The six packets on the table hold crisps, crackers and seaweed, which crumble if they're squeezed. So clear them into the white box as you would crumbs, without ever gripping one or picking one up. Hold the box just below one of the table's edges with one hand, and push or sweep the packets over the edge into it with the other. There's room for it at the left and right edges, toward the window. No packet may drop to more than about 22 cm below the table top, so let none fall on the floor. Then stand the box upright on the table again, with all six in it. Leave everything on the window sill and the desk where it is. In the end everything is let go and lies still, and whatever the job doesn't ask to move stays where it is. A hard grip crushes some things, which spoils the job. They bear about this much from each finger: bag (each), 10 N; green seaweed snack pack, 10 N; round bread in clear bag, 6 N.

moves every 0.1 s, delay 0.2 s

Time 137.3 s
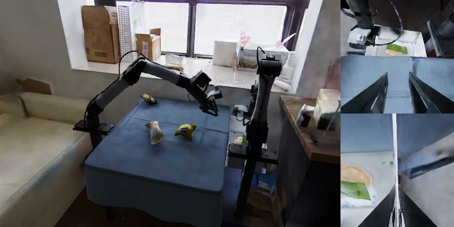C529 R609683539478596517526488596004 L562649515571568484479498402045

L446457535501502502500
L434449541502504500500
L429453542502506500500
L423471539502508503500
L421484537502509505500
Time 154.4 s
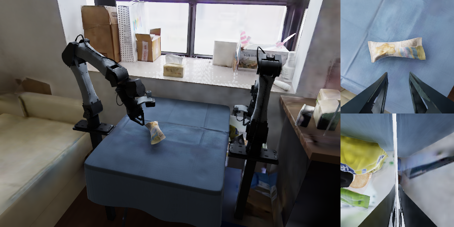C529 R609683539479596518526488596004 L467643483539591510524500403045

L498504504
L500501503
L500499502
hold
hold
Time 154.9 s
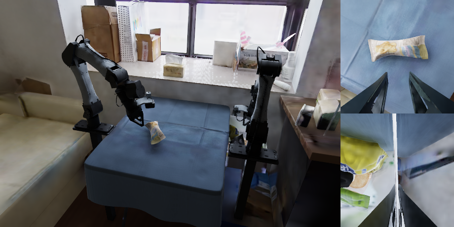C529 R609683539479596518526488596004 L466644484538592511525501403045

hold
hold
R501495500501500502496
R503491501502500503496
R505480504505498507496
R510469507507498511496
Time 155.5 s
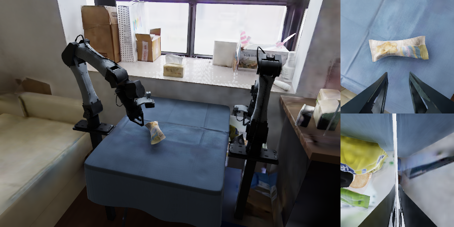C529 R609683539478596518526488596004 L466644484539591511525501403045

R514455513511497515496
R515446519515495518496
R511443517517494521496
R508444514518493523496
R504448512517494522496
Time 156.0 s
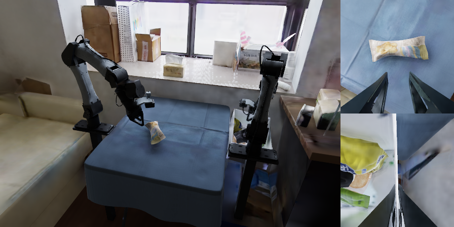C529 R614672539462590520527490596004 L466644484539591511525501403045

R503453512516494521496
R501464512514495517496
R500475510511497515496
R499487507507498511496
R498492505504499509496
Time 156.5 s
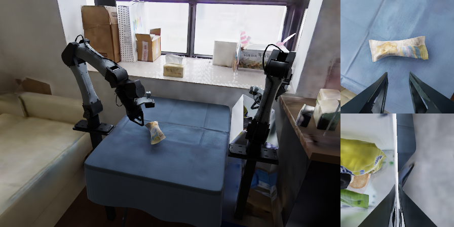C529 R616655541441575529524482595004 L466644484539591511525501403045

R500495505502500507496
R500496504501501507496
R500502503500502504496
R500508502499502501496
R499519502496504495496
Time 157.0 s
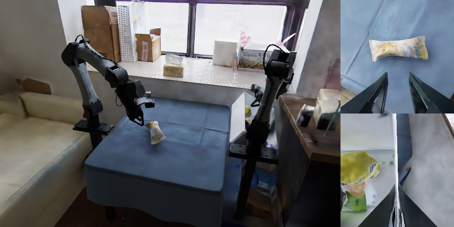C529 R616652542437571531523479595004 L466644484539591511525501403045

R496530499493505491496
R490541493487507486496
R487543491484509483496
R488543490484510480496
R490543487484511479496
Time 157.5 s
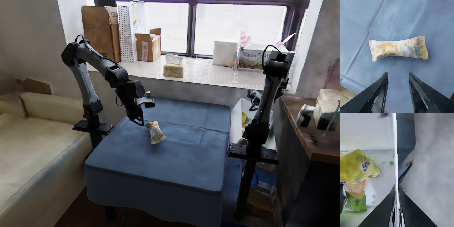C529 R615663544448579532521476595004 L466644484539591511525501403045

R492540485485511481496
R494537484486510482496
R498528486488508486496
R501522488490507490496
R503516489492506494496
